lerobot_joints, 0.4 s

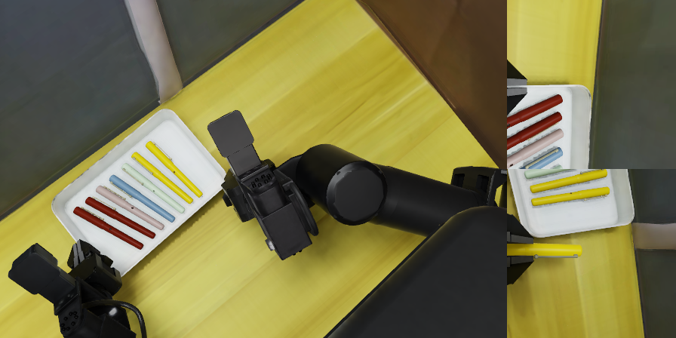R joints 4 -14 35 -125 -74 44 -90, 307 -49 101, 48 -8 -87, -17 -98 0, 12. L joints 19 22 -2 -124 43 50 26, 382 230 53, 69 -6 -73, 3 -99 11, 2. Camera 169 37 857, 17 -14 -98, -63 -77 0
{"right_j1.pos": 4.2, "right_j2.pos": -13.5, "right_j3.pos": 35.3, "right_j4.pos": -125.0, "right_j5.pos": -74.4, "right_j6.pos": 44.2, "right_j7.pos": -89.8, "right_grip.pos": 11, "left_j1.pos": 19.2, "left_j2.pos": 22.1, "left_j3.pos": -1.8, "left_j4.pos": -124.4, "left_j5.pos": 43.0, "left_j6.pos": 50.3, "left_j7.pos": 25.8, "left_grip.pos": 2}

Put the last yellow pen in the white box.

{"right_j1.pos": -6.0, "right_j2.pos": -10.2, "right_j3.pos": 35.0, "right_j4.pos": -116.6, "right_j5.pos": -77.7, "right_j6.pos": 50.7, "right_j7.pos": -87.0, "right_grip.pos": 0, "left_j1.pos": 19.2, "left_j2.pos": 22.1, "left_j3.pos": -1.8, "left_j4.pos": -124.4, "left_j5.pos": 43.0, "left_j6.pos": 50.3, "left_j7.pos": 25.8, "left_grip.pos": 0}
